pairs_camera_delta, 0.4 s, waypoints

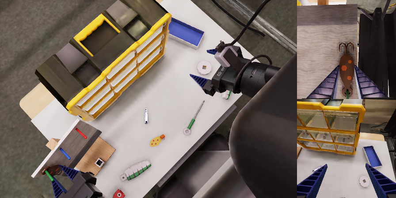R 155 -105 786, -67 -35 65, 58 -80 17, 90. L -257 210 756, -71 -45 55, -61 78 -15, 35. Camera 1016, 0 -19 -98

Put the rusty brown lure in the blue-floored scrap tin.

R: grip=-53 | L: position x=+42 y=+24 z=-42 rotation rx=-0.3 ry=-0.7 rz=+1.1 grip=-35
